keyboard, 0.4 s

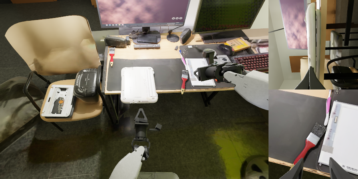R 346 559 471, -16 74 66, 97 0 24, 40. L 31 668 297, 4 -3 100, -5 100 4, 0. Base. Camera 686, -1 84 54, 100 1 0

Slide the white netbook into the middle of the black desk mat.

R> d7 f9 w15 k1 e1 x4 L> a3 r2 w12 i1
